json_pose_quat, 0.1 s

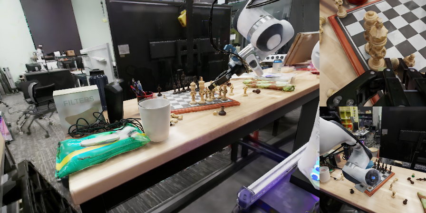R 427 -2 95, 60 49 -63, 63 -78 0, 15. Camera -73 577 266, 82 -48 -32, -53 -85 -8
{"arm": {"position": [0.427, -0.002, 0.095], "rotation": [0.144, -0.852, -0.299, -0.405], "gripper": 0.015}}

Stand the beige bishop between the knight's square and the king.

{"arm": {"rotation": [0.144, -0.851, -0.299, -0.406], "gripper": 0.000}}
